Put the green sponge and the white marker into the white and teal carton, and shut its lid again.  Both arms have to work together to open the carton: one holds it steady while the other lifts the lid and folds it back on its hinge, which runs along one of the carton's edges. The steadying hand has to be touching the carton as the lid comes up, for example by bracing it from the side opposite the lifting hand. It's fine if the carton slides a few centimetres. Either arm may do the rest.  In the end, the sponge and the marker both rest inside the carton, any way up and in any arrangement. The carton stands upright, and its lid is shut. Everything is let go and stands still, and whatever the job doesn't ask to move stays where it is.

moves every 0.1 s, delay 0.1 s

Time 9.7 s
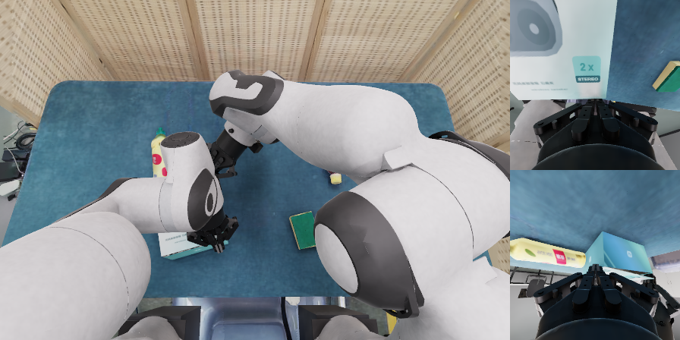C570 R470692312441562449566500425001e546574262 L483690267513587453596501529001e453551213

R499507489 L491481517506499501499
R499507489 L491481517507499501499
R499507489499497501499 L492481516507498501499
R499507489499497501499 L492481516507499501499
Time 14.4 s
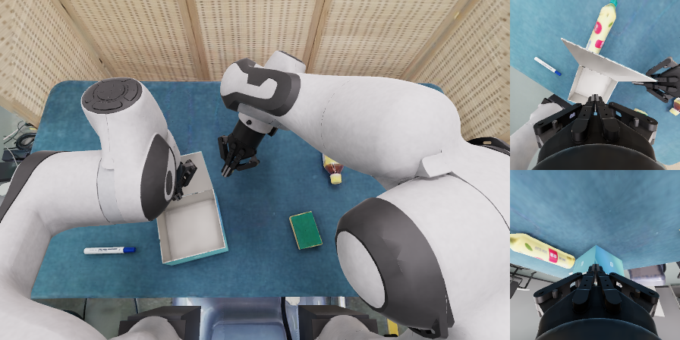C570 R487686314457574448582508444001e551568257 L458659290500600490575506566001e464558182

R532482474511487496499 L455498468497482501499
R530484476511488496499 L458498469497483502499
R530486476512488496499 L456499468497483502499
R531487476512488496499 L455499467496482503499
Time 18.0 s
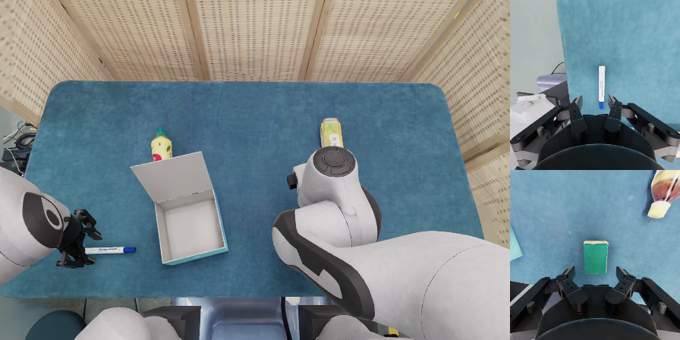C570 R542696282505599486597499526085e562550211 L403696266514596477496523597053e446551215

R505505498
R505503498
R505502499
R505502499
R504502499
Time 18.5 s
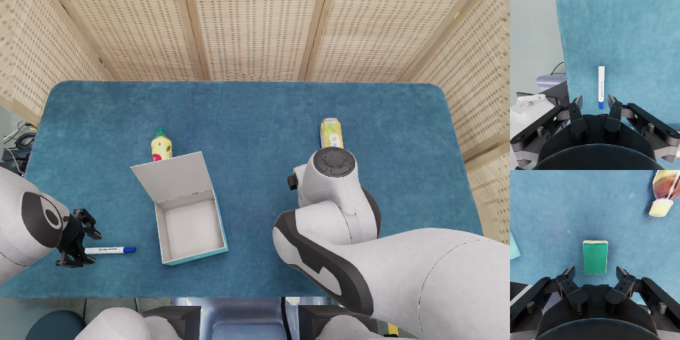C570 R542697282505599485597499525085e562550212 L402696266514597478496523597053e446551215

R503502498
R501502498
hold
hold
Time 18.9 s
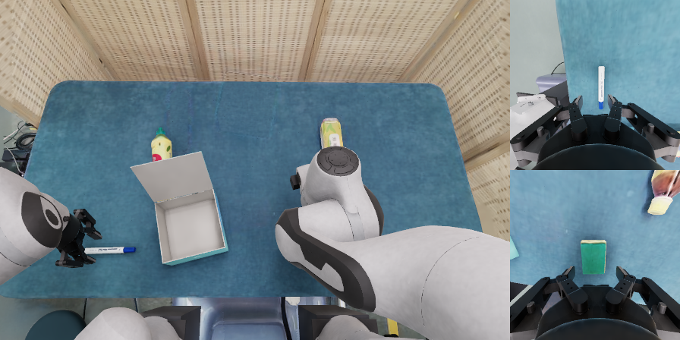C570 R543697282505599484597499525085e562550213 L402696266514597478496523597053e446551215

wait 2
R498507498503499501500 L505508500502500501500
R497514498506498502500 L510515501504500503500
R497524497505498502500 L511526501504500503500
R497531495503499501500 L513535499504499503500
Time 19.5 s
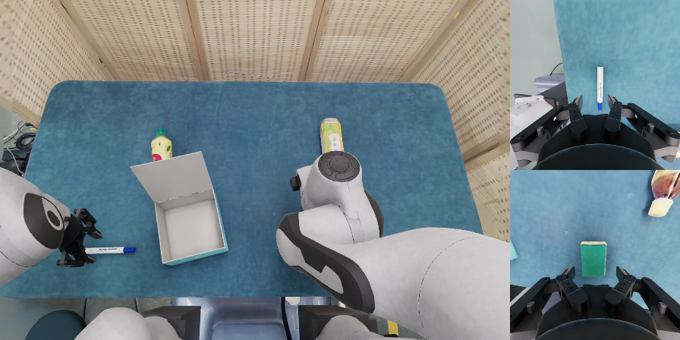C570 R543700282503599489597500526085e561551215 L402698267512597480497520598053e444551216

R498533496 L512537498502498502500
R498533499 L510536498
R497528500 L506529499
R498524502 L504524500
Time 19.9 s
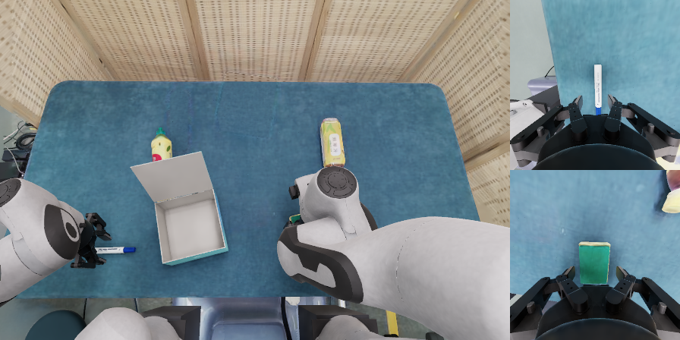C570 R543710280503600491596500528085e559552225 L405708266511598481497519598053e435552222

R498517503 L503518501
R498512505 L503513502
R499507506 L502509503
R499504507 L502506503
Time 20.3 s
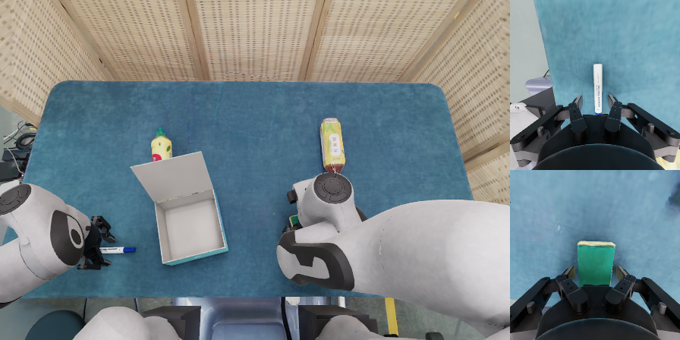C570 R543713279503599490596500528085e558553230 L405712265511598481497519598053e430553225

R499502507500503499460 L501504504501498501460
R499501507500503499460 L501502503501498501460
R499500506500503500460 L500501503500498501460
R499500506500503500460 L501502500500498501460
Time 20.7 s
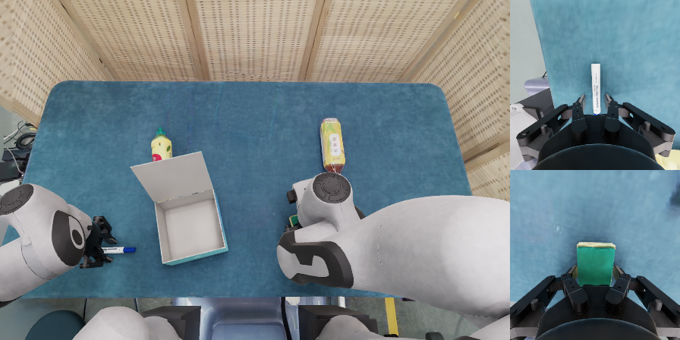C570 R543714280503599490596500528064e558554231 L405713266511598482497518598031e429553226

R499501505499502500460 L501502500500498501469
R499501503499502500460 L501502500500498501478
R499501501499501500460 L501502500500498501485
R499500499499500500460 L501502500500498500485
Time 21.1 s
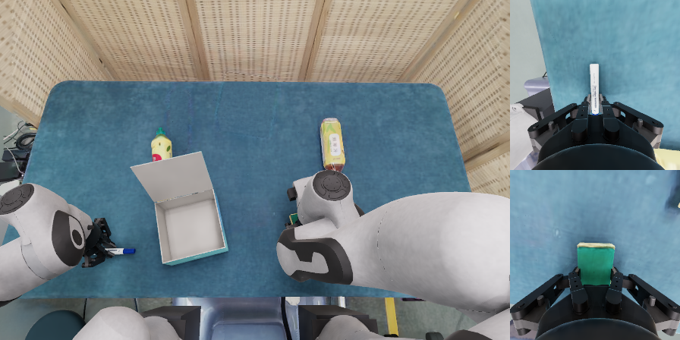C570 R542714281503600491597500526053e558554232 L405713266510598482497519598015e429553226

R499500499499500500460 L501502500500498500485
L502502500
L502502500
L502502500
L502502500
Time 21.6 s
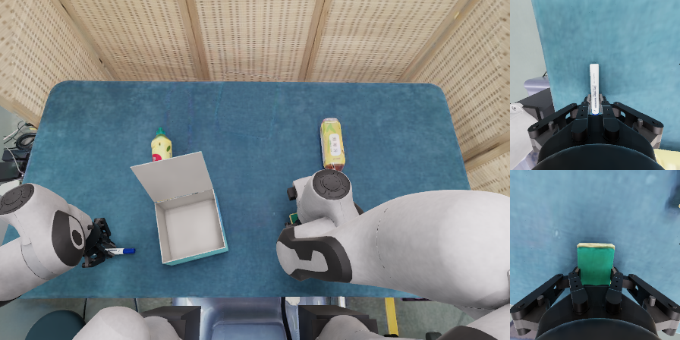C570 R542714281503599490597500526053e558554232 L405713266510598482496519598015e429553225

R499484498 L502486500
R499469498 L502470500
R500456499502507500490 L502449500499500499490
R501445500504514500490 L499430500498501500490
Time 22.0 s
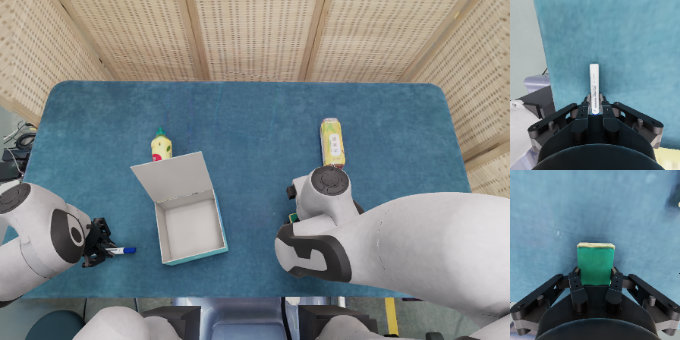C570 R542710281503599488597500524053e559553227 L406709266514597481494520598015e435552222

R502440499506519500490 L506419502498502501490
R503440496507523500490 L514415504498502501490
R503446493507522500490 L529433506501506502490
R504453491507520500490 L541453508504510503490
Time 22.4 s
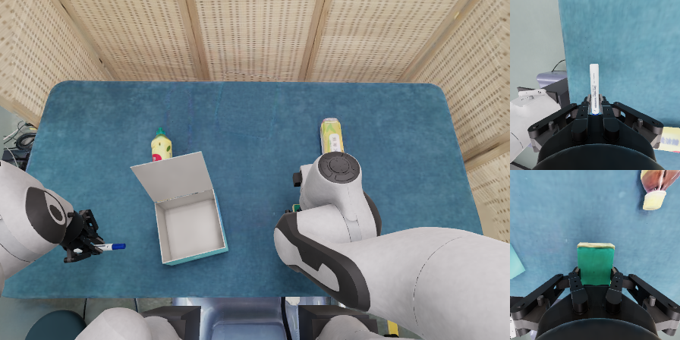C570 R541695284501600491600499504053e562551210 L407689268513596476495525597008e452552210

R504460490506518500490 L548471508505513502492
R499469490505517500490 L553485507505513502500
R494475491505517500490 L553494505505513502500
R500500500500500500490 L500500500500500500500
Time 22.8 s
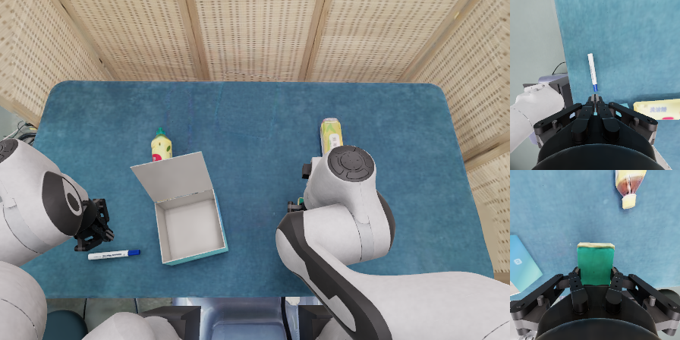C570 R540684283500600495599499486053e564551197 L421682273508597479507521598001e463554201

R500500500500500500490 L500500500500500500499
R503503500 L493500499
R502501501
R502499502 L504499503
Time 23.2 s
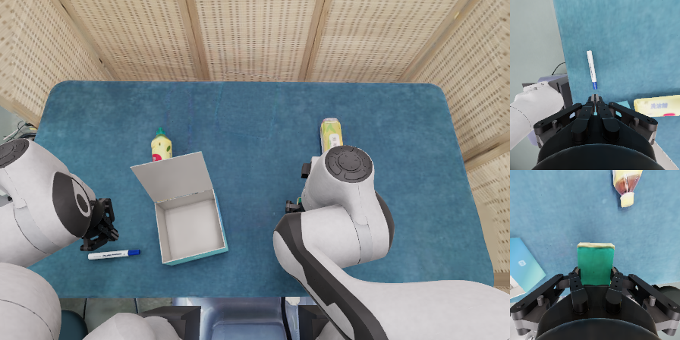C570 R539685283501600494599499486053e564551195 L419683272508597478504521598001e464554200

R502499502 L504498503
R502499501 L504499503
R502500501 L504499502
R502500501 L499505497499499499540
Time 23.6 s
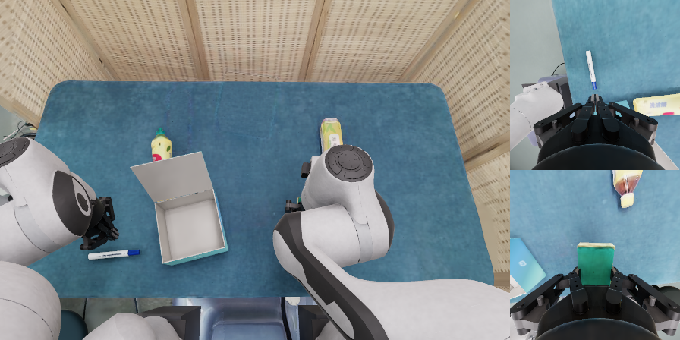C570 R539685283500600494599499486053e564551196 L419682273508597479506521598001e464554200

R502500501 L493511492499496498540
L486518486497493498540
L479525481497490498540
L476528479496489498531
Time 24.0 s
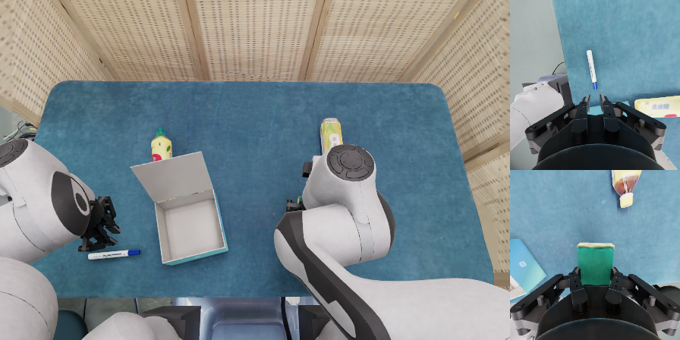C570 R540685283500600494599499485053e564551196 L417686270511597477501523597034e461553204

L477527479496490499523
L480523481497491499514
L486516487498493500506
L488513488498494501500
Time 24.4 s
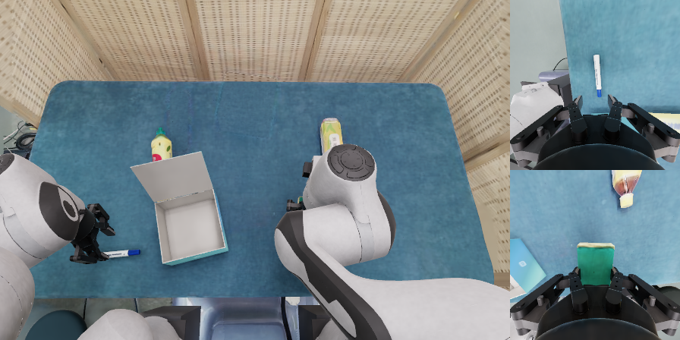C570 R540685283500600494599499486053e564551196 L413691267515596476496525597053e456552209

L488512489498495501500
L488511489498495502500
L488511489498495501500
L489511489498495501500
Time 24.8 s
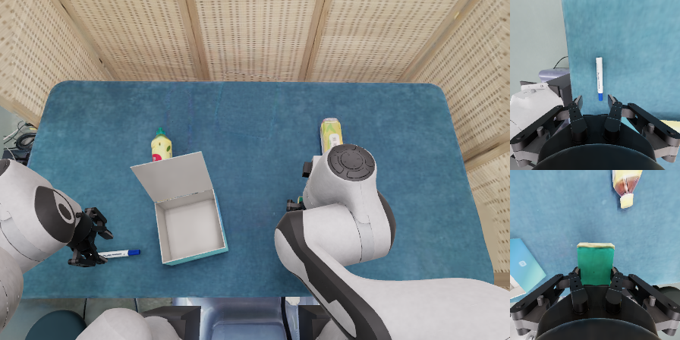C570 R540685284500600494599499486053e564551196 L411694265516595475494527596053e452551212

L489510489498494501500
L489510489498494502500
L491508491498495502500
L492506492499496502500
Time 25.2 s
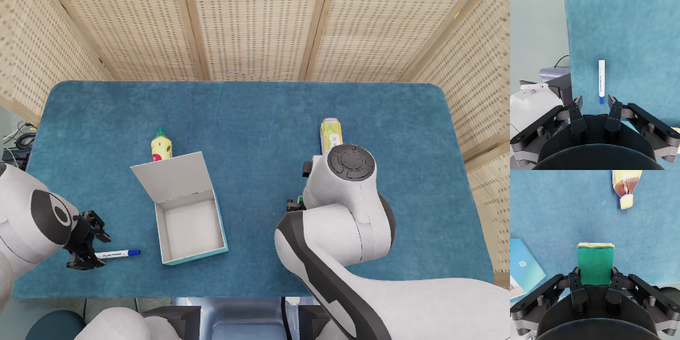C570 R540685284500600494599499486053e564551196 L409695264518595474491528596053e450551214

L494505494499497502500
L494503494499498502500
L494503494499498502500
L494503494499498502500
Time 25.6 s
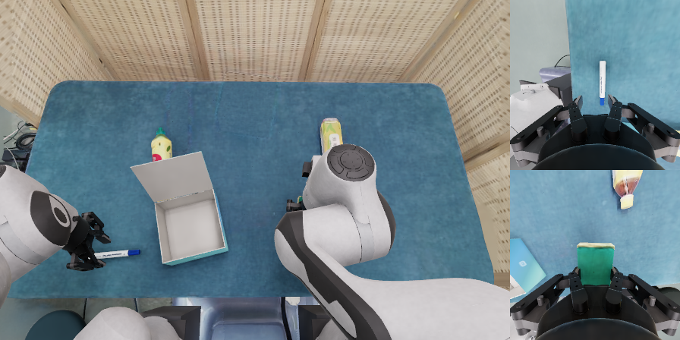C570 R540685284500600494599499486053e564551196 L409696263518595474491528596053e449551214

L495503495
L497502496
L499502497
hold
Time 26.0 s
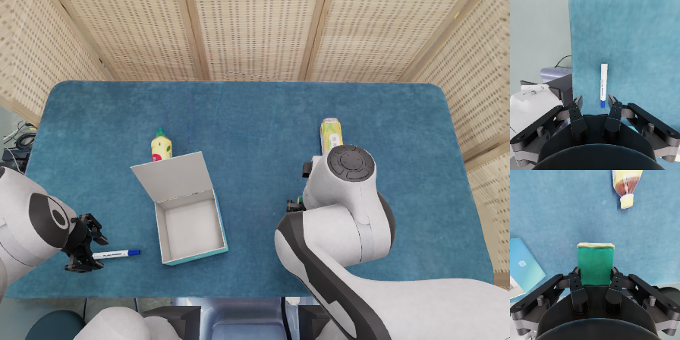C570 R540685284500600494599499486053e564551196 L408696262517595473489529595053e449551215

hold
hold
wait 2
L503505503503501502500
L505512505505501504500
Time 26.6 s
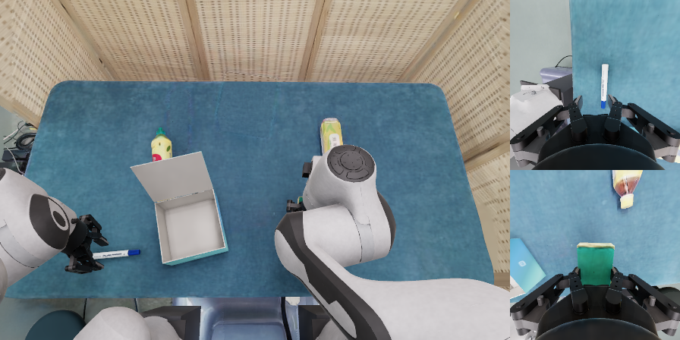C570 R540685284500600494599499486053e564551196 L407697262516595474488528595053e448551215

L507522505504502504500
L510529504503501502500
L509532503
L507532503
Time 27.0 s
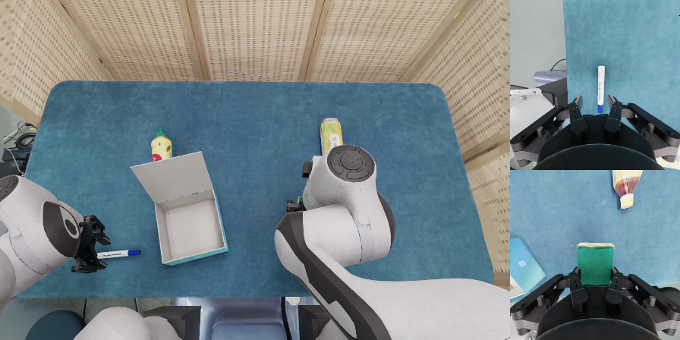C570 R540685284500600494599499486053e564551196 L408703263511597478489523597053e444551218

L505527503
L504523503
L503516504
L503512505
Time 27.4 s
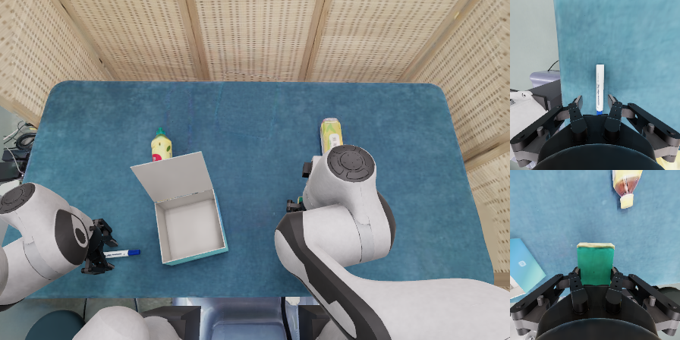C570 R540685284500600494599499486053e564551196 L409711262512597478489524597053e435552223

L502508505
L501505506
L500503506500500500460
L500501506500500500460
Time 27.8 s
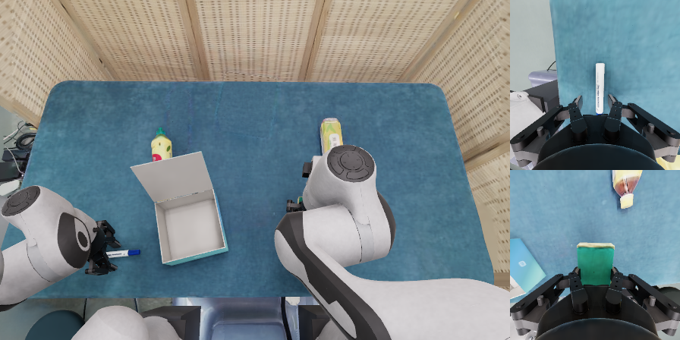C570 R540685284500600494599499486053e564551196 L409712262512597478489524597050e432552225

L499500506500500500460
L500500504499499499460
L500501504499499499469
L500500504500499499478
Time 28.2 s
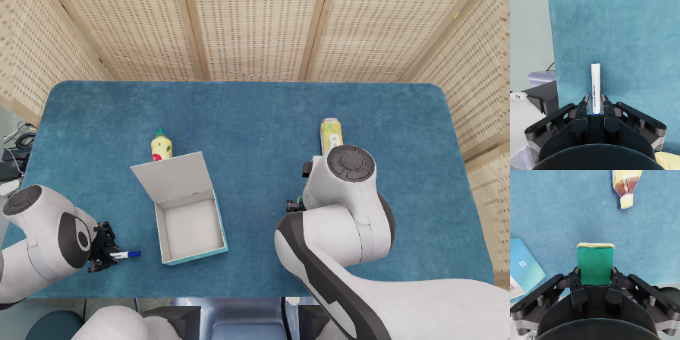C570 R540685284500600495599499486053e564551196 L409712263512597478489523597015e432553225

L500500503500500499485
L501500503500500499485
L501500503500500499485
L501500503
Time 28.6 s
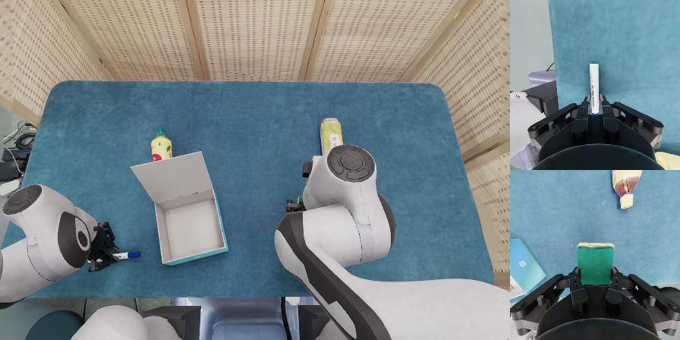C570 R540685284500600495599499486053e564551196 L409712263512597478489523597015e431553225

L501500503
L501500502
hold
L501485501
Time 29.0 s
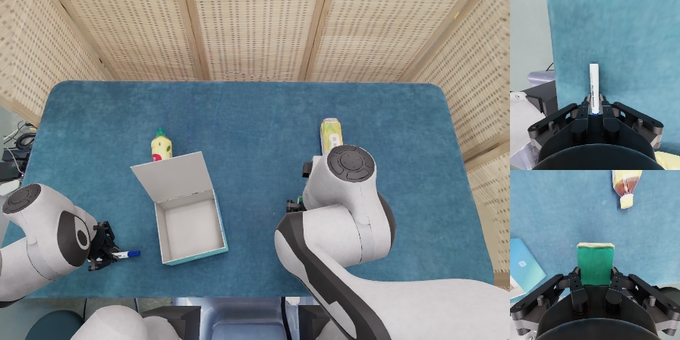C570 R540685284500600494599499486053e564551196 L409712264512597478488523597015e432552224

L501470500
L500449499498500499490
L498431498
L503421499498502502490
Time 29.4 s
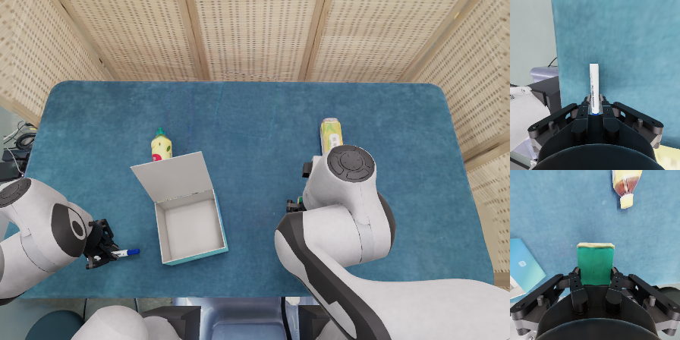C570 R540685284500600494599499486053e564551196 L410705264517595475487527595015e440552220

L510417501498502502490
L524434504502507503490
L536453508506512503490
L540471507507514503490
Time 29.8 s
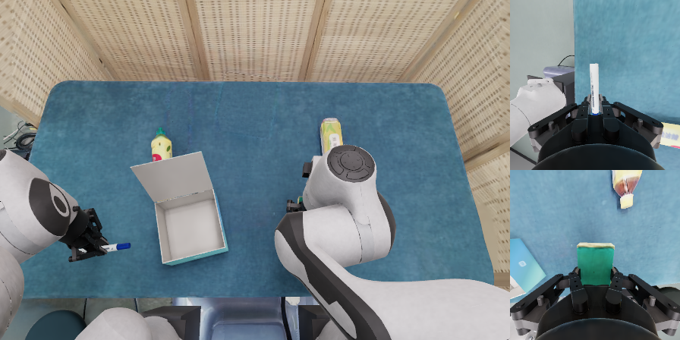C570 R540685284500600495599499486053e564551196 L413685267514595472490529595015e458553208

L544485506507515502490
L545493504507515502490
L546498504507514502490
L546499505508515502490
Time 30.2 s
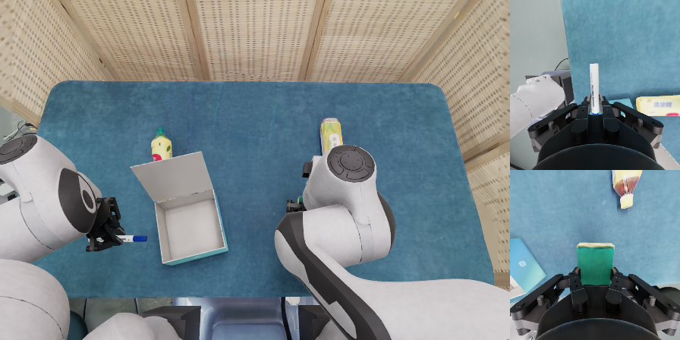C570 R540685284500600495599499486053e564551196 L429682272509597475505524597015e466555197

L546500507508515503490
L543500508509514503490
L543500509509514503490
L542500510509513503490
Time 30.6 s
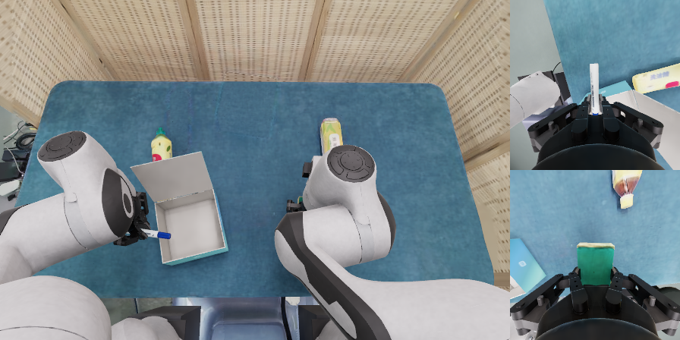C570 R540685284500600495599499486053e564551196 L441682276505598479517520596015e467557193

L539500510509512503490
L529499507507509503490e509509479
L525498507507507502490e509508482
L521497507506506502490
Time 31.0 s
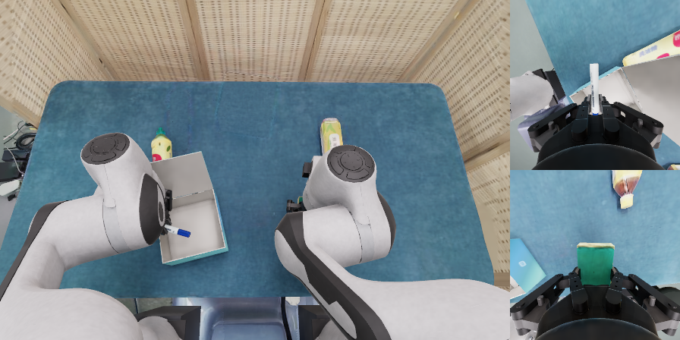C570 R540685284500600495599499486053e564551196 L452683279500599483528516595015e468557190

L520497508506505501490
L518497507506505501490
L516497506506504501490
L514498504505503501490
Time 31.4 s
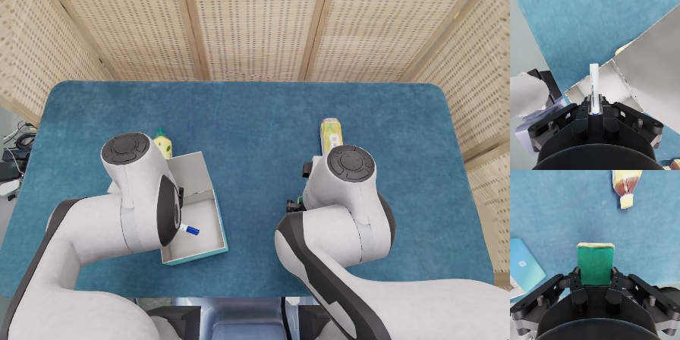C570 R540685284500600495599499486053e564551196 L457683281498599486533514593015e469558189

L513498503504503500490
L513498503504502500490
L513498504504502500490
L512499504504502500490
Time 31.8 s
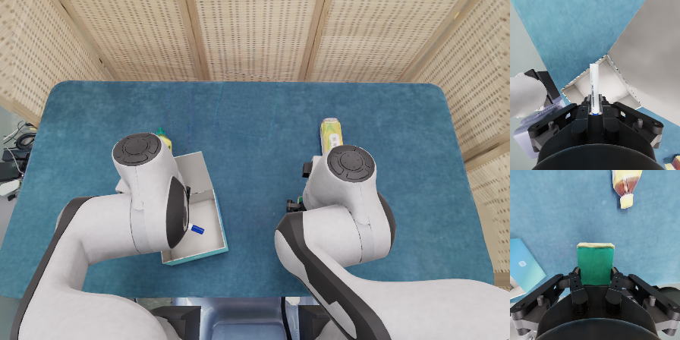C570 R540685284500600495599499486053e564551196 L459683282497599487535513593015e469558188

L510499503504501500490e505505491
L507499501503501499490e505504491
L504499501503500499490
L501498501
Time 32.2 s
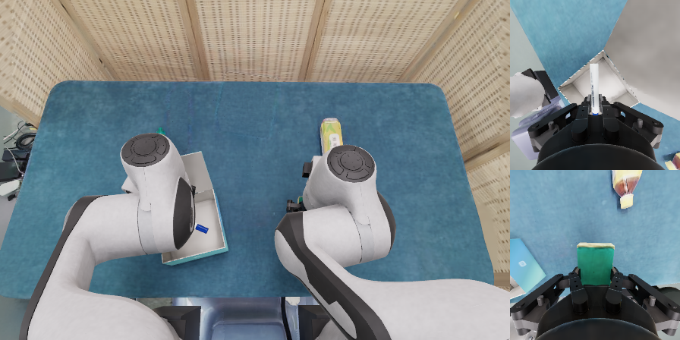C570 R540685284500600495599499486053e564551196 L461683282497599488536513592015e469558188

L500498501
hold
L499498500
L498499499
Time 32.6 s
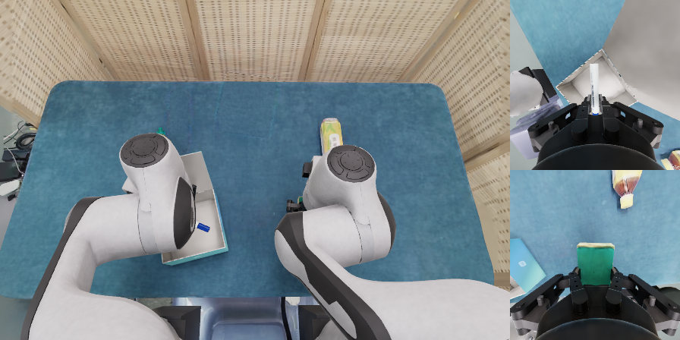C570 R540685284500600495599499486053e564551196 L462682283498599489535511593015e470559188

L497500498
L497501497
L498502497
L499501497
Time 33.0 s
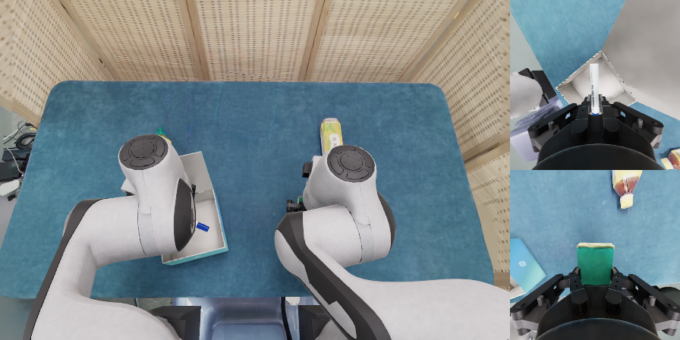C570 R540685284500600495599499486053e564551196 L461682283497599490536510593015e471559186

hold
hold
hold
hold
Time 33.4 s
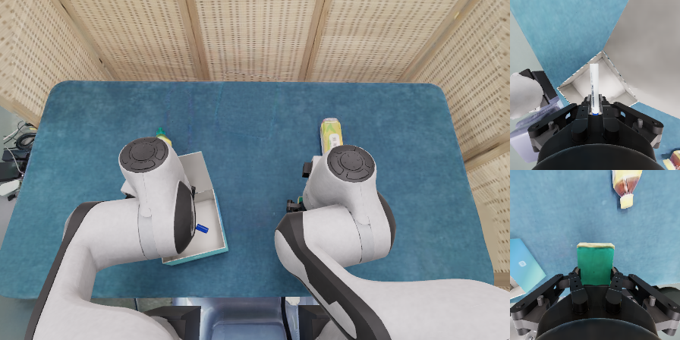C570 R540685284500600495599499486053e564551196 L461682282497599490537510593015e471560186

hold
L502507498500499502490
L504513494500499504490
L505528492500499505490
L505540492500498505490
L505538494499497503490
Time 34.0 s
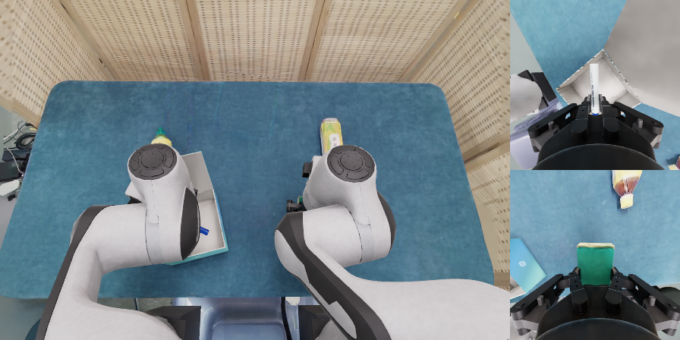C570 R540685284500600495599499486053e564551196 L461687281492599493537510592015e471559188

L504542496498497500490
L505545500497497498490
L506546501497497497490
L508545500497497497490e471486583
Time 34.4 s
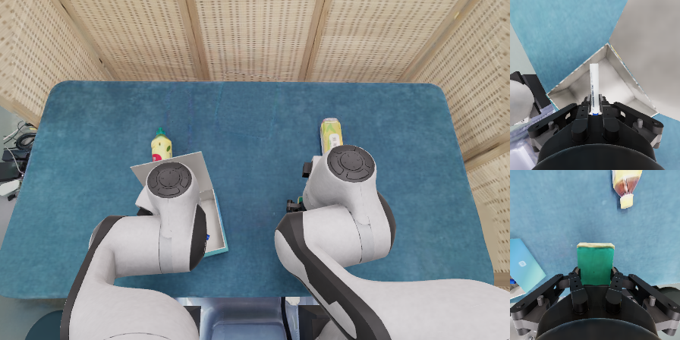C570 R540685284500600495599499486053e564551196 L460699280488599494536511593015e470557199

L512542501497498495490e463489583
L514534502497498495490
L515526503498498494490
L516514505499497494521
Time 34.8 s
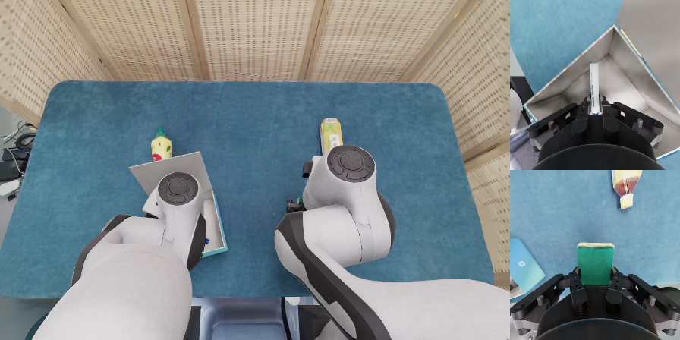C570 R540685284500600495599499486053e564551196 L459710279486599492537513592015e466555216

L515506503499497494520
L515501502499497495521
L514499504500498496512
L512498505500498497500
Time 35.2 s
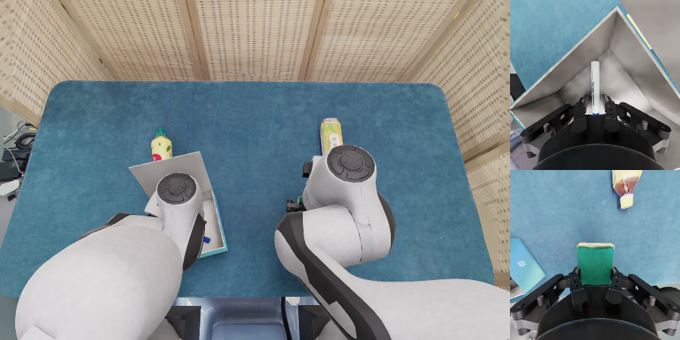C570 R540685284500600495599499486053e564551196 L460712278489599490536513592036e463555222

L511497506500498497500
L510497505500499497500
L509497505
L505498503
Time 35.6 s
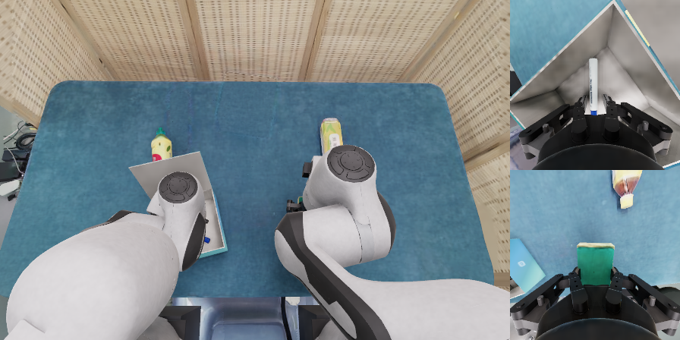C570 R540685284500600495599499486053e564551196 L462712280491599491535512593035e461555223

hold
hold
L497501499
L497486499
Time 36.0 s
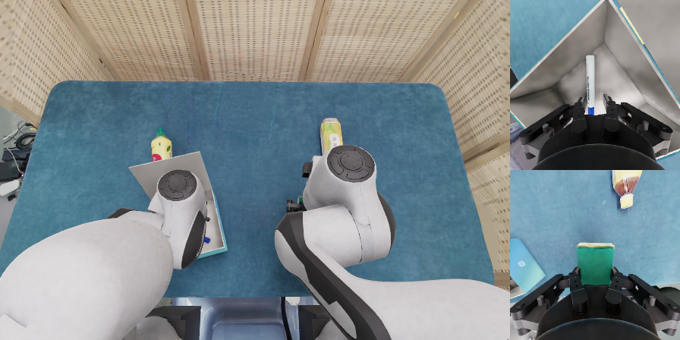C570 R540685284500600495599499486053e564551196 L463711280493599491535511593035e459554223

L497471499
L498468498e519499444
L500457498e530504422
L501446501502502501500e538510405
